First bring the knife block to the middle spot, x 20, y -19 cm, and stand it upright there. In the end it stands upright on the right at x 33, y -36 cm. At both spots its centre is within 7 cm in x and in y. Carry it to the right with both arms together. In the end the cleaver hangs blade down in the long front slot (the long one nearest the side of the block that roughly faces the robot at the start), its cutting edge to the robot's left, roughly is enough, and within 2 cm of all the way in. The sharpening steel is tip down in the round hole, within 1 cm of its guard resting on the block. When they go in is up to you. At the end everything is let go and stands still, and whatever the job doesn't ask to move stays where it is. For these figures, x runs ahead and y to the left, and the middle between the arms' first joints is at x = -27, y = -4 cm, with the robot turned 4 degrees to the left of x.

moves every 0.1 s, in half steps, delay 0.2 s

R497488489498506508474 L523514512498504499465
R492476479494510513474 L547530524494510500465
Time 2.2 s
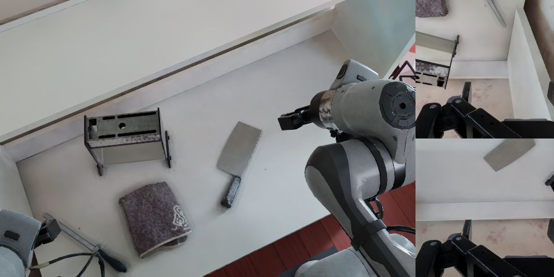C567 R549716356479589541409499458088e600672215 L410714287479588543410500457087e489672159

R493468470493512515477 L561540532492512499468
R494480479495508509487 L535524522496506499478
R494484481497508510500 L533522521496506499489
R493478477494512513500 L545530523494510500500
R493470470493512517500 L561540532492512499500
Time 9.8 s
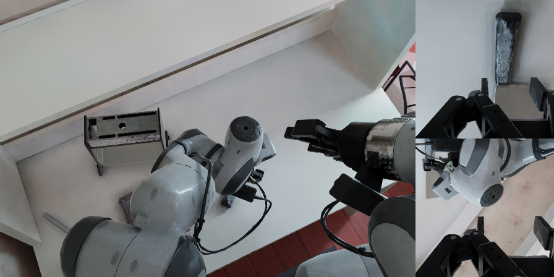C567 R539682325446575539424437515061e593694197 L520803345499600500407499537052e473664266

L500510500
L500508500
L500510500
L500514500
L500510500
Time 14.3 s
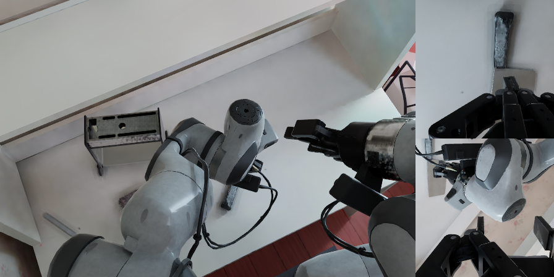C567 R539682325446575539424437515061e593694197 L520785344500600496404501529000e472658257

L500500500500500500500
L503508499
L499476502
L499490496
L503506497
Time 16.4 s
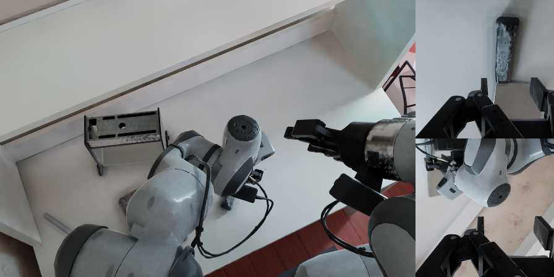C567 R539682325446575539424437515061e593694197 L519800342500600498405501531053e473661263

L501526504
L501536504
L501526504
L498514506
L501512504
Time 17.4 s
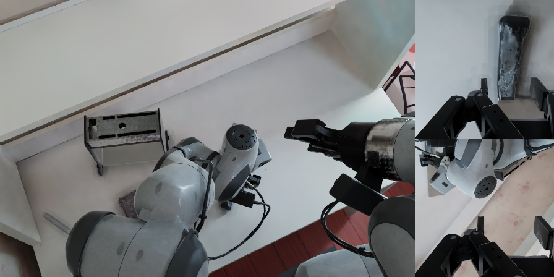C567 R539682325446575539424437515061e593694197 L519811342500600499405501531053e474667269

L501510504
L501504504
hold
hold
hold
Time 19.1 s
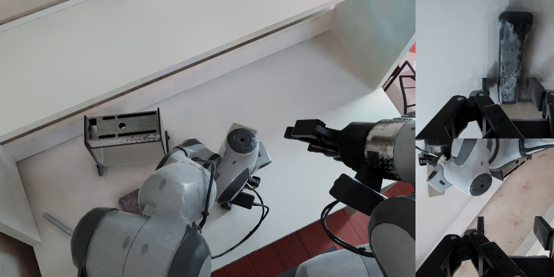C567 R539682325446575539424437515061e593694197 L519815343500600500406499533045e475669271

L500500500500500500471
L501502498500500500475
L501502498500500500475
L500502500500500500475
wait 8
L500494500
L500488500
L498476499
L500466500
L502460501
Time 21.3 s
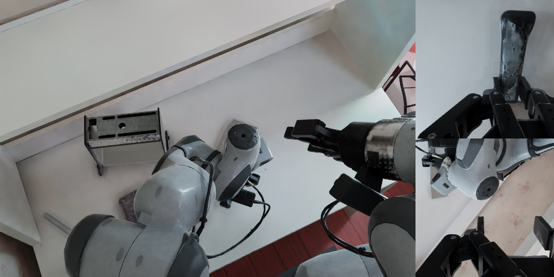C567 R539682325446575539424437515061e593694197 L518808343499600501405499533024e474665267

L503494503
L503494503
L501494503
L500496500
hold
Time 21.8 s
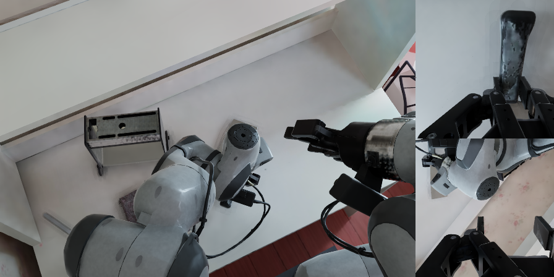C567 R539682325446575539424437515061e593694197 L519808343499600501406499533024e474665267

hold
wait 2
L500468500
L500440500
L500438500
L499446496496494499490
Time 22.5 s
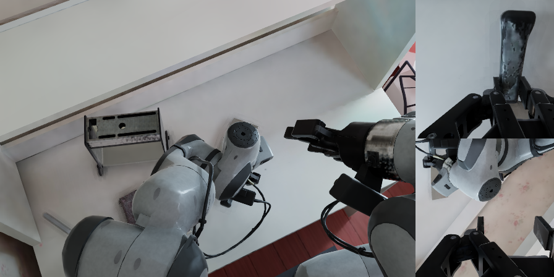C567 R539682325446575539424437515061e593694197 L519804343500600501406499533024e473664265

L502448494495490496490
L499430497494490498490
L499422496492490498490
L502430494490488497490
L501434498492486498490
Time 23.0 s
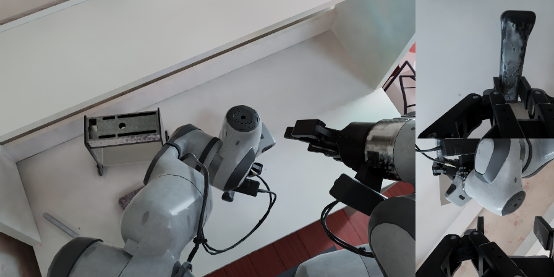C567 R539682325446575539424437515061e593694197 L519786342501600498404502526024e472657256

L501460498496492499490
L503458497496492499490
L499448497494488498490
L498424499492486498490
L501450498494492498490
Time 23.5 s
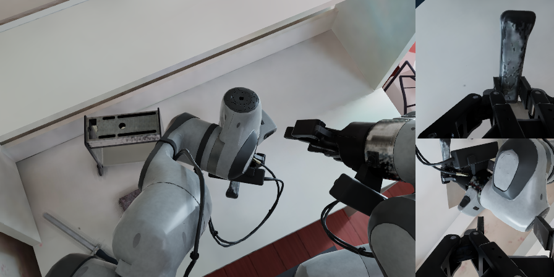C567 R539682325446575539424437515061e593694197 L519774341503600493402505518024e471653250

L501462496494492498490
L501452498494488498490
L498422499494486498490
L499448497496492499490
Re488500498 L501462498494492498490
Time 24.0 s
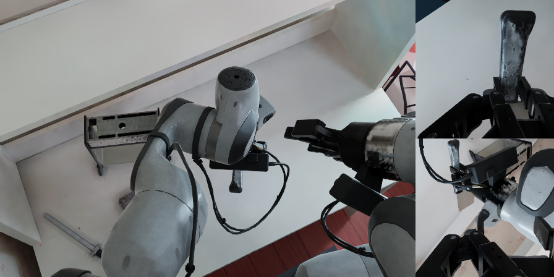C567 R539682325446575539424437515061e593694197 L519757340507599488400507506024e471651245

Re488500498 L500454500492488498490
L497430501492488498490
L497426497492486499490
L500436494490482497490
L501448498492486498490
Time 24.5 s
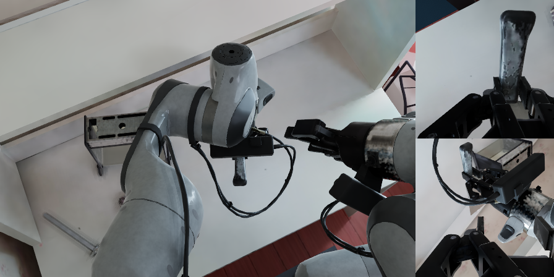C567 R539683325446575539423437515061e592694197 L519742339510598483401509496024e470650241

L497444497492484498490
L497440495490480499490
L497452497492486498490
L495454496490484497490
L499450491487476496490
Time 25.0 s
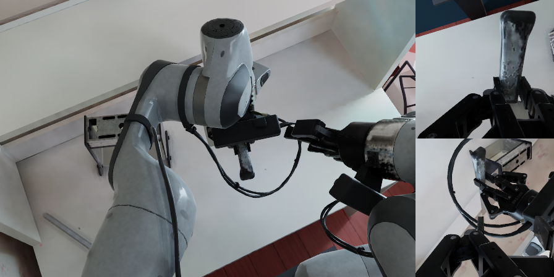C567 R539682325446575539424437515061e592694197 L519727337515596477402511481024e469649240

L497434491485472495490
L496436492485470495490
L497450491483470494490
L495454490483468494490
L495458490483468494490
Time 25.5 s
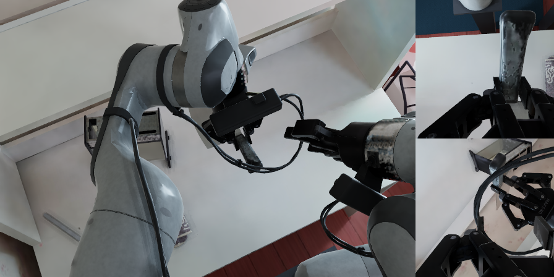C567 R539682325446575539424437515061e592694197 L518713335526592470410511458024e468649240

L495462488483468494490
L496466486483468494490
L495466488485468495490
R494484481496508511500 L495468488483468494490
R489468463491518522500 L496468486483468494490
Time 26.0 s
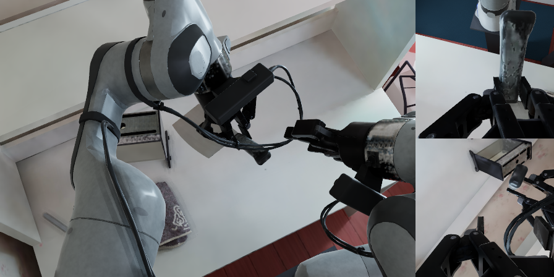C567 R539682325446575539424437515061e591694197 L517702331540585466427507432024e466648238

R486462451490522524500e462546475 L495468488483468494490
R484468457491522522500e453544476 L495466488483468494490
R482486484494514513500 L499482491490482497490
R483500501498506506500 L498498499498494499490
R485506508 L501504503
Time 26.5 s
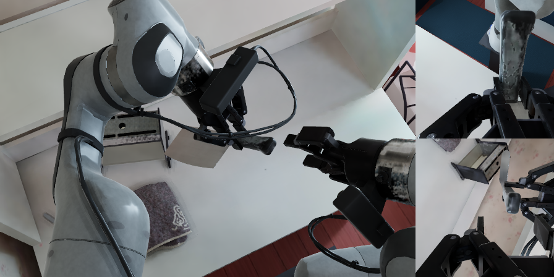C567 R536675317439567542439426530061e587701193 L516693327553578467448499415024e465647233

R485504508 L499502504
R486504506499504502500 L497502503
R486504506 L497502503
R490504505 L497502503
R497502503
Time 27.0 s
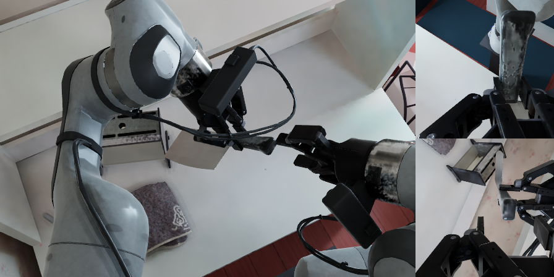C567 R532675318438566542442425532061e585701193 L516693327554578467449499414024e465647233

hold
hold
hold
R484514510500500500487
R472526516502498501487
R468528521503498499490
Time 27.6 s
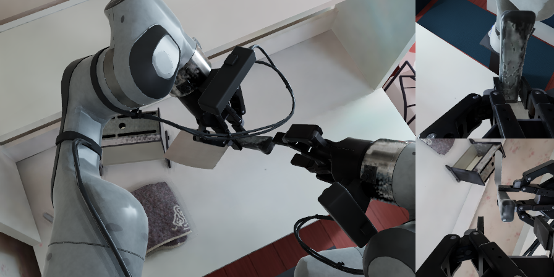C567 R531676318438566543442425532061e584701193 L516694328553578467449498414024e465647233

R479518514
R482512509
R485512508
R487514508
R487510506
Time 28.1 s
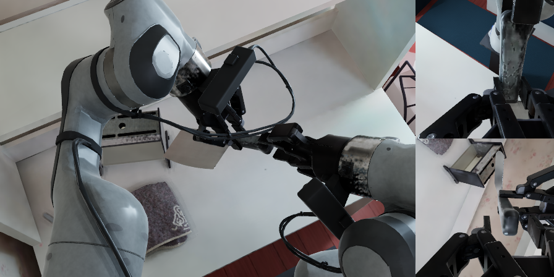C567 R525681322438566542441425531048e584701193 L516694328553578467449498414024e465647233

R487508506
R489510507
R489510507
R492506504
R495502503
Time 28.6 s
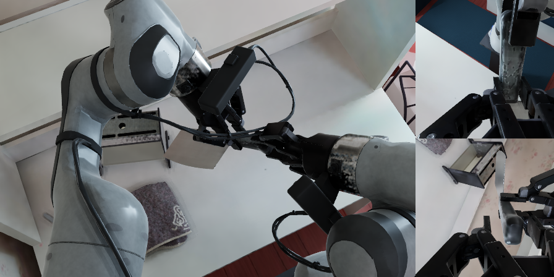C567 R523684323438566542441425531048e583700193 L516694328553578467449498414024e465647233

hold
hold
hold
R498500499500498500460
R498500499500498500460
R500500500500498500460
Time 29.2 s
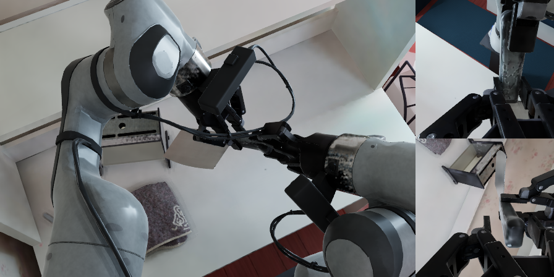C567 R522685324438566542441425531047e583700193 L516694328553578467449498414024e465647233

R502498501500500500465
R500500500500500500475
R500500500500500500481
R500500500500500500481
R500500500500500500481
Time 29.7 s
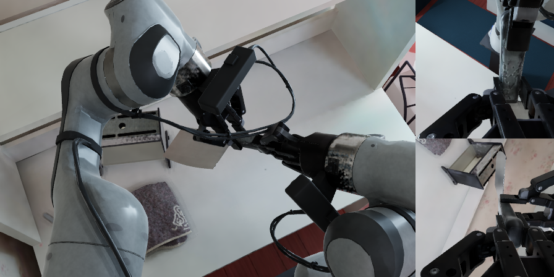C567 R522684324438566542441425530019e584700193 L516694328553578467449498414025e465647233

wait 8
L500500500500500500519
L500500500500500500519
L500500500500500500519
L502500501500500500511
hold
hold
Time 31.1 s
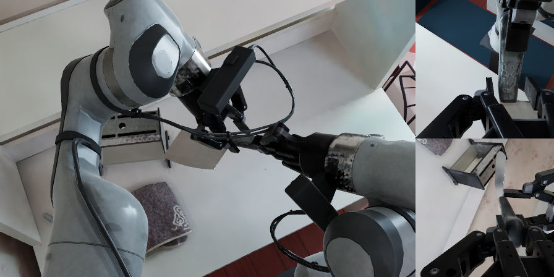C567 R522685324438566542441425531019e584700193 L516693328553578467449498414042e465647233

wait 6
L482478511
L464456520
L460456519500502500500
L465498510506510508500
L471534505512516514500
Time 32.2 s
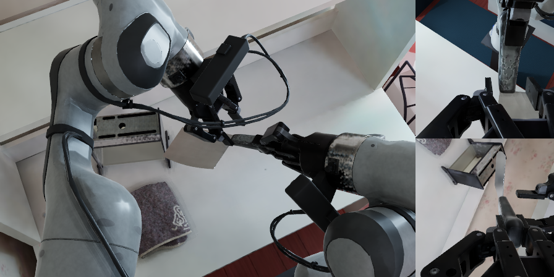C567 R522684324438566542441425531019e584700193 L512688330554578468450499414044e464647235

R526506517493506496490 L473550500515518518500
R550510533489512490490 L476554496516516516500
R564510544485514487490 L481556494514514515500
R559506540485514487490 L481554494514514515500
R560508536485514487490 L478556495514516515500
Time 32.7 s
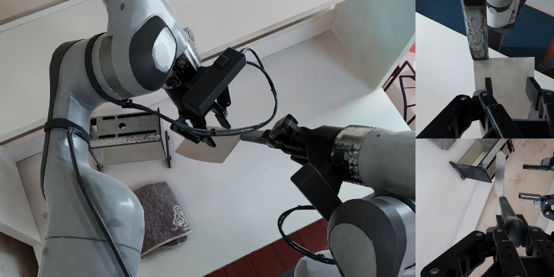C567 R528686328443571542440429538019e582695195 L505697331540587470438501421044e465647235

R560508536487514489490 L481554494515514513500
R559508538487514489490 L481554494515514513500
R559510538485514487490 L478556495514516515500
R558508536485514487490 L478554495514514515500
R558506536487514489490 L480556496514514515500
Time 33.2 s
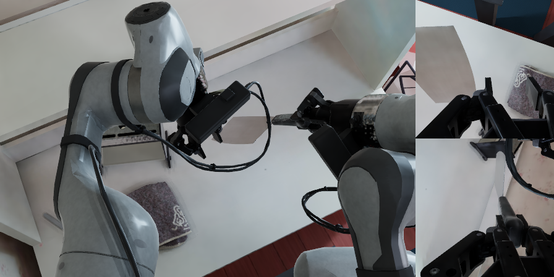C567 R543689339456581539440441554019e575682202 L500711331524594477428502431043e467646228

R560508536487514489490 L477556494514516515500
R560510536485514487490 L480556496515516513500
R560508536485514487490 L479558501515514513500
R560506536485514489490 L475558500515514513500
R558508534485514489490 L477558501515516513500
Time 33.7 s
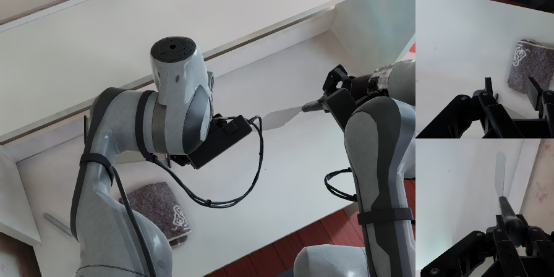C567 R558691349470589534443455568019e570669212 L496725330510599487419500441043e468645222

R558508536485514489490 L478558503515516513500
R560508536485514487490 L475558505515514513500
R558508534485512487490 L477558505515514513500
R558508536485514489490 L475558505515516511500
R558506536485514489490 L475558507513516511500
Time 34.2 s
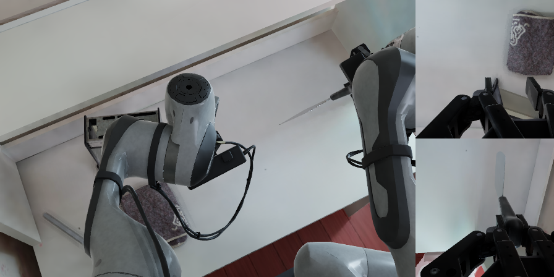C567 R573694359483595525449470580019e567658227 L490740332497600499412497453043e469645218

R558506536485514487490 L474556508513514511500
R558506534485514487490 L475556513513512511500
R560508534485514487490 L476558515513514511500
R558506534485514489490 L476558515511514510500
R558506536485514489490 L475558517512514508500
